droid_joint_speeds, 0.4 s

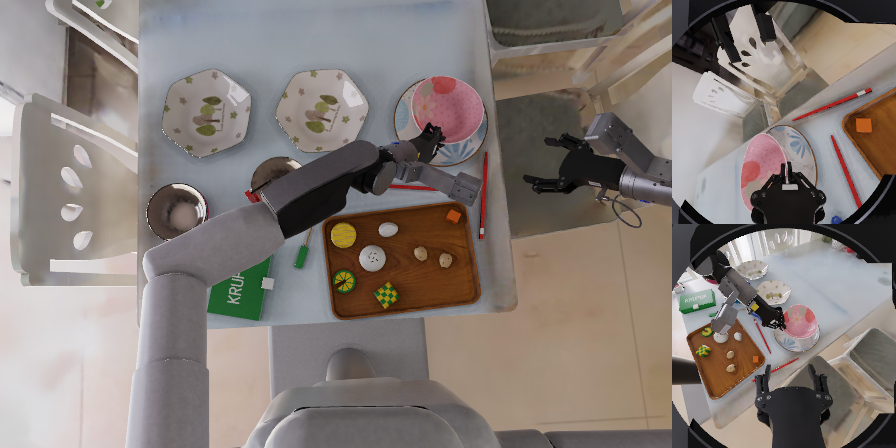R joints 58 93 -73 -97 56 13 50, 416 -343 202, 41 58 -70, 82 -58 0, 70. L joints -60 6 88 -68 0 18 -26, 501 -200 82, 39 -63 -67, -72 25 -65, 3. Camera 201 25 1012, 15 -1 -99, -6 -100 0

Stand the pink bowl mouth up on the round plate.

[0.00, 0.00, 0.00, 0.00, 0.00, 0.00, 0.00, 0.00, 0.05, -0.04, 0.02, 0.11, 0.02, -0.07, 0.05, 1.00]
